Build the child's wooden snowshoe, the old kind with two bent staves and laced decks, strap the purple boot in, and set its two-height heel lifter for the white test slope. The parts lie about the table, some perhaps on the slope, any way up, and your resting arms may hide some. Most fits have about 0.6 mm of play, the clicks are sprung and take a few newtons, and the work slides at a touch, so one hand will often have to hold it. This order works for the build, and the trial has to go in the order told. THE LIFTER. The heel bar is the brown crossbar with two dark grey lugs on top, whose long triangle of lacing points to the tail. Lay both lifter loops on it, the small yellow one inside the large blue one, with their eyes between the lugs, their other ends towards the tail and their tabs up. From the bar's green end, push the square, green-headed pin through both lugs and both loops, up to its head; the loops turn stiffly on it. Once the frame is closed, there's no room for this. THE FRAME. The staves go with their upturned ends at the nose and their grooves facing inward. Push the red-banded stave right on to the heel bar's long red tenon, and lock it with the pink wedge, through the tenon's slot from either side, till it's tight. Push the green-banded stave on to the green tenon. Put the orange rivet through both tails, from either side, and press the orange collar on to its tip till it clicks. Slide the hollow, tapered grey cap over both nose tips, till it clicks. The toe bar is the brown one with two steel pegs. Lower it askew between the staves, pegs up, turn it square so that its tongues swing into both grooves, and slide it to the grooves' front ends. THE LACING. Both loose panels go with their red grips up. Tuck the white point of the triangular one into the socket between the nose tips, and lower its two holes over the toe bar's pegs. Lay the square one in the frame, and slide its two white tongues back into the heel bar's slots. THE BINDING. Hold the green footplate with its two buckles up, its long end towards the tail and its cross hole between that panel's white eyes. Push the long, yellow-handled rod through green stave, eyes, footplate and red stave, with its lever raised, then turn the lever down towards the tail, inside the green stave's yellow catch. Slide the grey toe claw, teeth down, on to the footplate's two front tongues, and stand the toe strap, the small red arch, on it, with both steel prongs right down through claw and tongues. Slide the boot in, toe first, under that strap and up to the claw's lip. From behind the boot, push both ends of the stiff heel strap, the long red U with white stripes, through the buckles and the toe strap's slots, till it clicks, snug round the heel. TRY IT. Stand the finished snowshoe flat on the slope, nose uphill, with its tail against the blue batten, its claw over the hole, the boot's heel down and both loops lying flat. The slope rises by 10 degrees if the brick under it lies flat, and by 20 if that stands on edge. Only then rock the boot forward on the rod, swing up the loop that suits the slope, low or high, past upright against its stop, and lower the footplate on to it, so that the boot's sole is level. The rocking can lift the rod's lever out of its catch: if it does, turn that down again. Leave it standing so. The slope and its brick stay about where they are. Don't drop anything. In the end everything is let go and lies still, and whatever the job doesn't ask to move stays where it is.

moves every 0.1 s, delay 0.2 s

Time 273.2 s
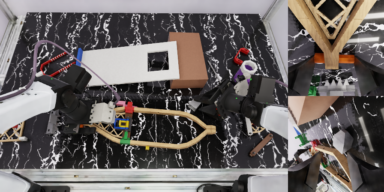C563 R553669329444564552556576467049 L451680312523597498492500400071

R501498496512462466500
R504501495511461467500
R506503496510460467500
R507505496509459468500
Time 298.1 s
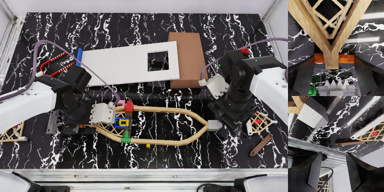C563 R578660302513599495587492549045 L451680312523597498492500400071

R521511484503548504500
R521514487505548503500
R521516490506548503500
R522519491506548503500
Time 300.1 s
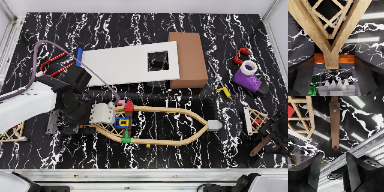C563 R600672291500600500562500422045 L451680312523597498492500400071

hold
hold
R501508498499500500489
R501515498499500501489
R502518498499500501492
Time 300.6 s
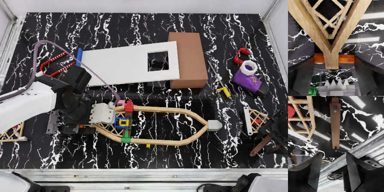C563 R600672291500600500562500422043 L451680312523597498492500400071

R503517499
R504514502
R503511503
R503511503
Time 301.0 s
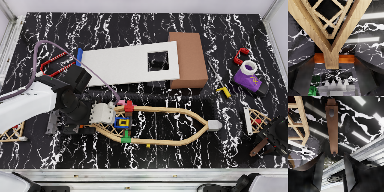C563 R600677290498600498561500421035 L451680312523597498492500400071

R503508502
R502509502
R502509501
R502508501
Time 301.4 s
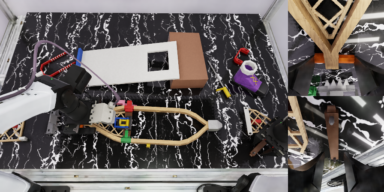C563 R600680290499600499561500421035 L451680312523597498492500400071

R502505501
R502502501
R502501501
hold
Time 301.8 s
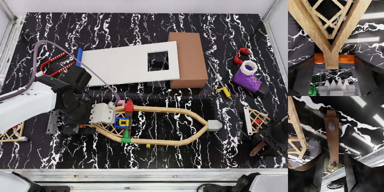C563 R600682290499600499561500421035 L451680312523597498492500400071

hold
hold
hold
hold
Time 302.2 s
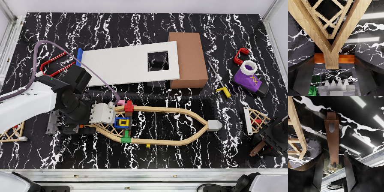C563 R601682291499600499561500421035 L451680312523597498492500400071

hold
R500500500500500500472
R500500500500500500472
R500500500500501500482
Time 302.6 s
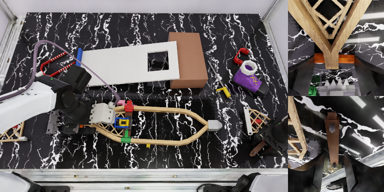C563 R600682291498600500562501422026 L451680312523597498492500400071

R500500499499501500492
R500500499499501500492
R500500499499501500492
hold
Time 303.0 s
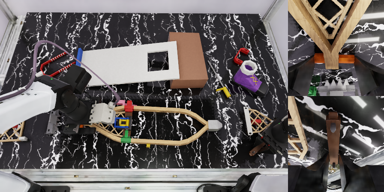C563 R600682291498600500562501422016 L451680312523597498492500400071

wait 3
R501487500
R501474500
R499454501500499499490
R499436503502498498490
R483439507503488498490
R463452506501479499490
R438473505498466501490
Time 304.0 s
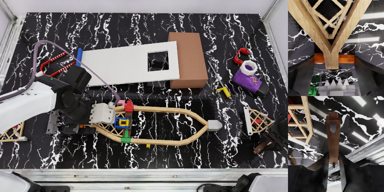C563 R601669292500600502563501422016 L451680312523597498492500400071

R427485506497459501490
R425489510499457500490
R426491513501457500490
R427491515502458501490
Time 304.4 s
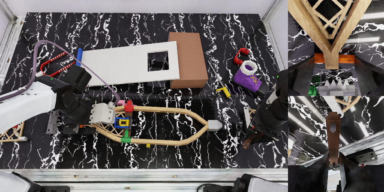C563 R580664295499600497590500456016 L451680312523597498492500400071

R427491519503458501490
R426491521503457502490
R424492522504456502490
R425492522504457503490
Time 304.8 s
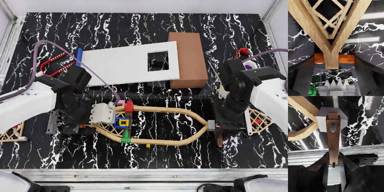C563 R557664298501600495600499502016 L451680312523597498492500400071

R426492522504456504490
R442503518504464504490
R455514514503471504490
R475524508503482503490
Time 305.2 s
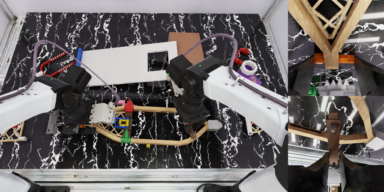C563 R535665303502600496590500544016 L451680312523597498492500400071

R485526507503489503490
R490517506504494504490
R492509502503495503490
R493502501502496503490
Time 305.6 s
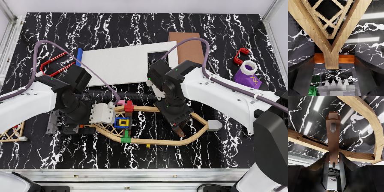C563 R530672305502600496584500553016 L451680312523597498492500400071

R494500500502496502490
R495500499501496502490
R496500498500496501490
R497500497500496501490
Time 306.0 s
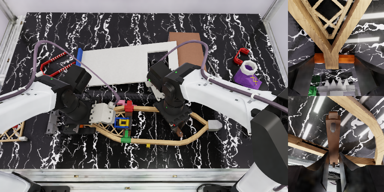C563 R530673306501600498584501554016 L451680312523597498492500400071

R498499497
R499499498
hold
hold
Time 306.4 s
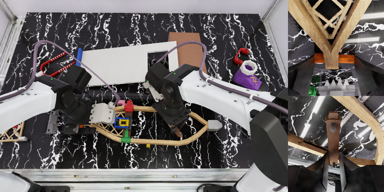C563 R529674305501600498582501557016 L451680312523597498492500400071

hold
R499503499
R498508498500498501490
R498513498
R497514499
R496512501
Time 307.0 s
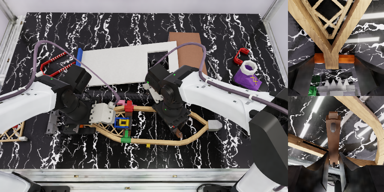C563 R529675305501600498581501558016 L451680312523597498492500400071

R497511502
R497512501
R498513500
R498512500
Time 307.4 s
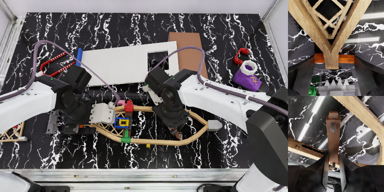C563 R529678305500600499581501559016 L451680312523597498492500400071

R498512500
R498511500
R498509500
R499507500
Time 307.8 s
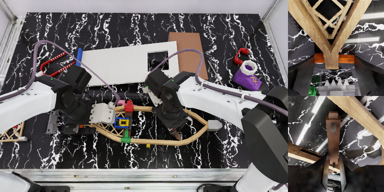C563 R529680305500600499581501559016 L451680312523597498492500400071

R499505500
R499504499
R499504499
R499504498
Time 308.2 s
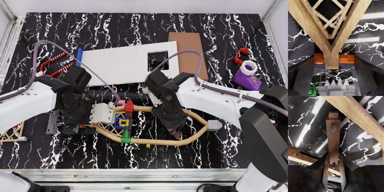C563 R529681305499600499581501559016 L451680312523597498492500400071

R500504498
R500503499
hold
hold
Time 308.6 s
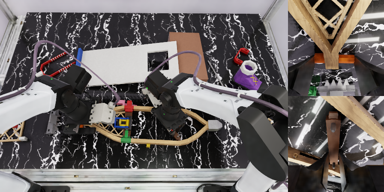C563 R529682305500600498581501559016 L451680312523597498492500400071

hold
R499501500499505500490
R498501500499511500490
R497501499499518500490
R496501499499523500490
R496501499499526500490
R496501499499527500490
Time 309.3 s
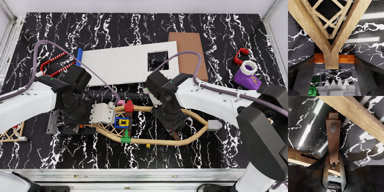C563 R528682304499600498585501552016 L451680312523597498492500400071

R498501499499521500490
R499501500499515500490
R500501500499510500490
R501501500499508500490
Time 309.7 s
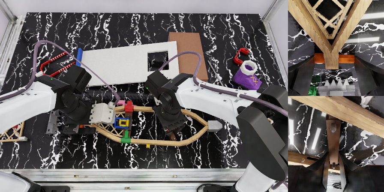C563 R527682304499600498593501537016 L451680312523597498492500400071

R501501501499506500490
R501501501499505500490
R502501501499505500490
R502501501499504500490
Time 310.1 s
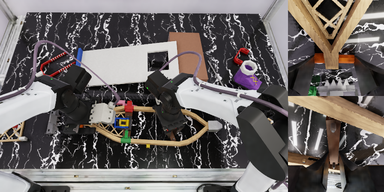C563 R526682304499600498594501534016 L451680312523597498492500400071

R502501500500503500490
R502501500
R503501500
R503501500
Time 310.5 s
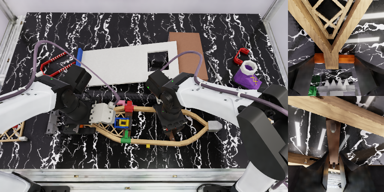C563 R526682304498600497595503531016 L451680312523597498492500400071

R503501500
R501501500500510499490
R499501499500520499490
R498501499500527499490
R497501499500530499490
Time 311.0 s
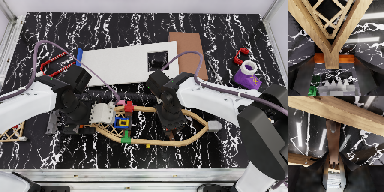C563 R526682304498600497597502525016 L451680312523597498492500400071

R500501498501523500490
R503501499501516500490
R503501499502509500490
R502501500501504500490
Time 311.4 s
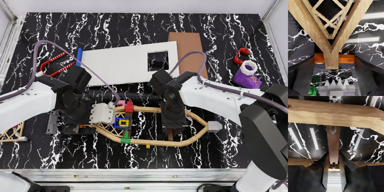C563 R527682304498600497600502500016 L451680312523597498492500400071

R502501500
R502501500
R502501500
R502501500
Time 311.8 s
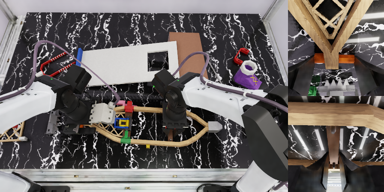C563 R527682303498600496600502496016 L451680312523597498492500400071

R502501500
R502501500
R500501499 L499501500
R498501498500500500490
R498501498
R498501499
R508502495498499496490 L495502498499500503490
R518503491497500493490 L490503497499499505490
R521503491498499493490 L490503497499499505490
R524503492498499493490 L490503498499499505490
R527503492498499493490 L491503498499499505490
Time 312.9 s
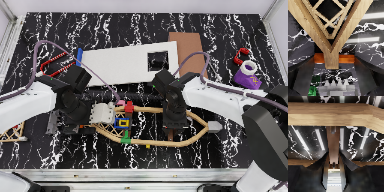C563 R527682303497600496600503495016 L451680312523597498492500400071

R529503492499498492490 L491503499500499505490
R529503492499497491490 L491503499500499504490
R530503492500496491490 L491503499500499504490
R536504489498496487490 L484504497499498507490
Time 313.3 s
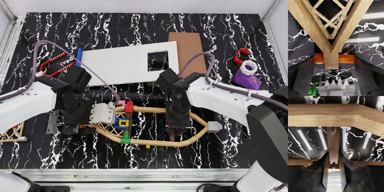C563 R528682303495600496600504492016 L451680312523597498492500400071

R542504485496496483490 L479504494498497510490
R540504486496496483490 L479504494498498510490
R537504486496495483490 L479504494498498510490
R529503489497495487490 L485504496498498507490
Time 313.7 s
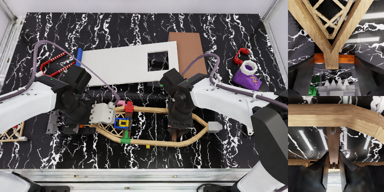C563 R530682303494600497600505492016 L451680312523597498492500400071

R523503491499495489490 L489503497499499505490
R519503493499495491490 L492503498499499504490
R517502494500495492490 L495502498499500503490
R514502495500495493490 L497502499499500502490
R511502497501495494490 L499502500500500501490
R509501498502495496490 L501501500500500500490
R506501499502495497490 L503501501500500499490
R506501500502495497490 L503501502
R506501499502495497490 L502501501
R506501499502495497490 L502501501
R506501499502495497490 L502501501
R506501499502495496490 L502501501
R506501499502495496490 L502501500
R506501499502495496490 L502501500
R506501499502495496490 L502501500
R506501499502495496490
R506501499502495496490
R502501498501498498490 L500500500
R498501498500501500490 L499500500
R498500498500500499490
R499500498
R510502493498498495490 L492501498499499504490
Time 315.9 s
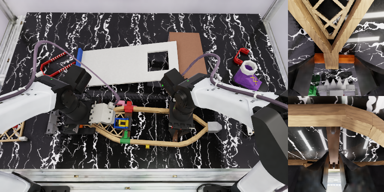C563 R531682303495600496600504491016 L451680312523597498492500400071

R522504489496496491490 L483503496498498508490
R524503490496495489490 L484503496498498508490
R525502490496494486490 L485503497499498507490
R531502487495495483490 L479503495498498510490
R538502484494496480490 L473504493497497513490
R536503484494496483490 L473504493497497513490
R534504484494496486490 L473504493497497513490
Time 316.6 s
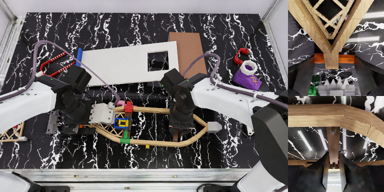C563 R532682303497600496600503491016 L451680312523597498492500400071

R527503488496496488490 L480503495498498509490
R521502490497495489490 L486502497499499507490
R517502493498495491490 L490502498499499505490
R517502493498495491490 L490502498499499505490
